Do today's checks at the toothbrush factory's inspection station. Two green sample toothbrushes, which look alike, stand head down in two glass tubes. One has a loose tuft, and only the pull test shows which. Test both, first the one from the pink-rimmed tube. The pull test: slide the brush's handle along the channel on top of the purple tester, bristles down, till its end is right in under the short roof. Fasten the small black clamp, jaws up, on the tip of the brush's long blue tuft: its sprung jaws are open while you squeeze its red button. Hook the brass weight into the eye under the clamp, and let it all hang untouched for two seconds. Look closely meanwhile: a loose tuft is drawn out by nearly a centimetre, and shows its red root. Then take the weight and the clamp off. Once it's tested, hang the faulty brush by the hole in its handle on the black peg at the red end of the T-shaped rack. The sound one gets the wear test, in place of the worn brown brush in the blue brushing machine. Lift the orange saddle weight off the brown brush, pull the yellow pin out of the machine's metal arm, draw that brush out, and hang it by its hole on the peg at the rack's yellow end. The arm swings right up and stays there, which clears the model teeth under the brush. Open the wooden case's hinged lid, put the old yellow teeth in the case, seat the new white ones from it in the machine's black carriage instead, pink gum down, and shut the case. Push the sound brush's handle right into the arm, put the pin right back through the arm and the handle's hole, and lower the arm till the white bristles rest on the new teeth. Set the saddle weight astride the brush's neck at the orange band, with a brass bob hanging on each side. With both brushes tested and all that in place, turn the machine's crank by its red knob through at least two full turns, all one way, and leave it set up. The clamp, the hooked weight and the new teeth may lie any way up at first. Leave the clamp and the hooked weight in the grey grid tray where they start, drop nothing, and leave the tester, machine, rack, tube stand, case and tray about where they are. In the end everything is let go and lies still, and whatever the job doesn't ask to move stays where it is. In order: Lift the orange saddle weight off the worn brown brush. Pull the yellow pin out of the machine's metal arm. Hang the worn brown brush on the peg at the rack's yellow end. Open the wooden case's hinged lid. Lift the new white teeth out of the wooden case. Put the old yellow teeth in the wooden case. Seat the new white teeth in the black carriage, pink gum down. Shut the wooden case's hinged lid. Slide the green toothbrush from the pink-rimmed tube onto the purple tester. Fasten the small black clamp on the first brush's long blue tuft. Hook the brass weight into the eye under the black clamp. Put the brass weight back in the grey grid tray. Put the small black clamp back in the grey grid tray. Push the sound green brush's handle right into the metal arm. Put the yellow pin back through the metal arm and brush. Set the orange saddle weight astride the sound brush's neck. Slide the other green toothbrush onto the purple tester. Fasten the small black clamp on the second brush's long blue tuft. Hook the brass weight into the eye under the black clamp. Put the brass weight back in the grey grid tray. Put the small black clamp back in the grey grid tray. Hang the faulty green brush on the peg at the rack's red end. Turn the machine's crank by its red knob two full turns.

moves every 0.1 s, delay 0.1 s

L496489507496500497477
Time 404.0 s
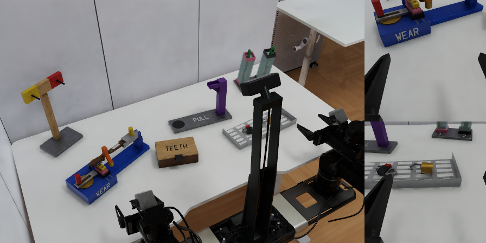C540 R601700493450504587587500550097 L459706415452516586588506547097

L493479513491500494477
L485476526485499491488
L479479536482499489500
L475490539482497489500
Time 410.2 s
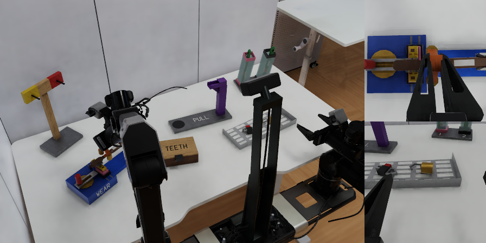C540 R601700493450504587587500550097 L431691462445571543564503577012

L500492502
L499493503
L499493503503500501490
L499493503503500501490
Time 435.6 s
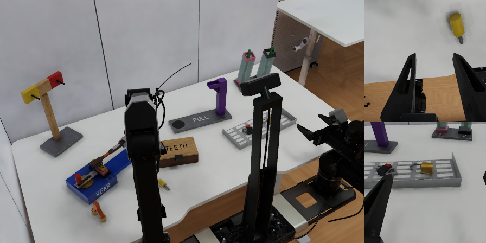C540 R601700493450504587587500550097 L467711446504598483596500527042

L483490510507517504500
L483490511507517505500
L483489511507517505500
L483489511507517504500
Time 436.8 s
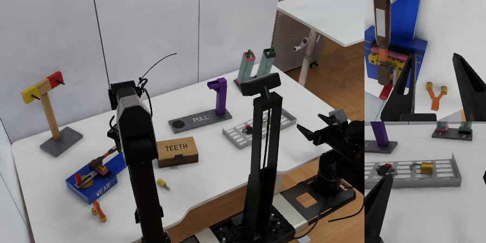C540 R601700493450504587587500550097 L448702458486598513585519451042

L487497517505509502500
L490500515503507501500
L492502513502505501500
L493501512502504501500
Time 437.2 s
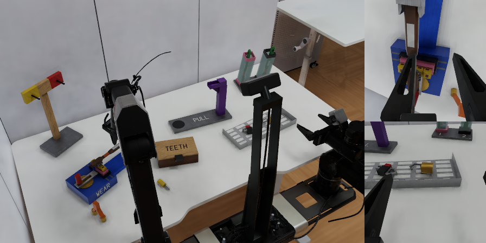C540 R601700493450504587587500550097 L444701464485597519578524442042

L495501510501503501500
L495500509501502501500
L496501508501503500500
L495501508501503500500
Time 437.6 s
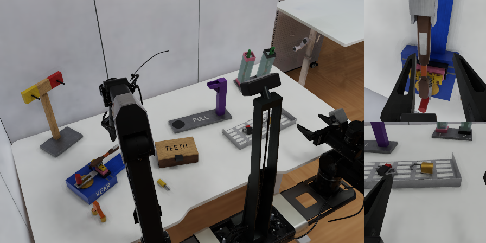C540 R601700493450504587587500550097 L442701467484597521576525440042

L495500508501503501500
L497500506
L498500503
hold
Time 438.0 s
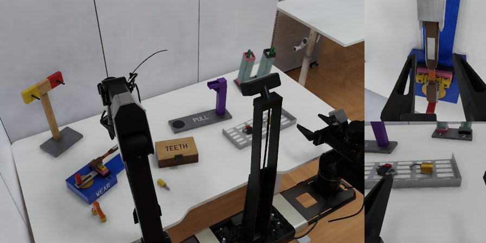C540 R601700493450504587587500550097 L441701469485596522574526437042

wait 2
L499507503
L499513503501499501500
L500516501
L501510499
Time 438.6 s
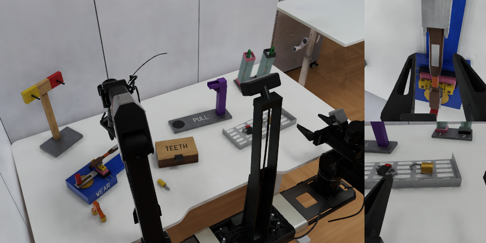C540 R601700493450504587587500550097 L440704471484596523574528438042

L500508500
L499508500
L499508500
L499508500
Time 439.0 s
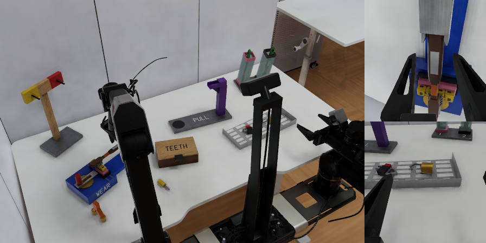C540 R601700493450504587587500550097 L440707471484596524574528438042

L499509500
L499509500
L499507499
L499504499
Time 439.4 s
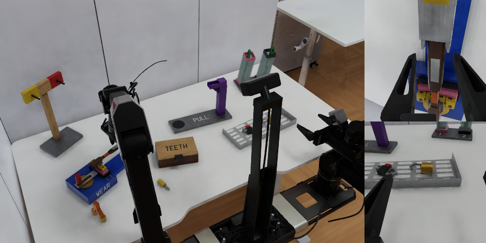C540 R601700493450504587587500550097 L440709472484596524574528438042

L500502499
L500501499500499500471
L500501499500500500471
L500501499500500500483
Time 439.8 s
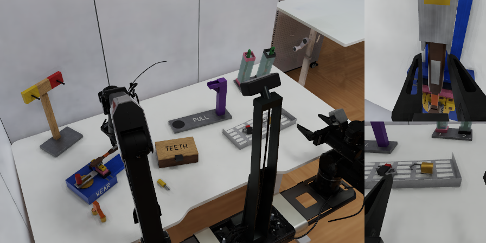C540 R601700493450504587587500550097 L439710472484596523574528438017

hold
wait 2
L500500499500500500506
hold
hold
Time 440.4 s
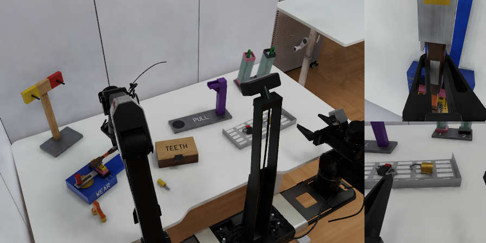C540 R601700493450504587587500550097 L439710472483596524574528439017

hold
L501496500496500502500
L502493500493500505500
L502491502492500507500
L503490504491501507500
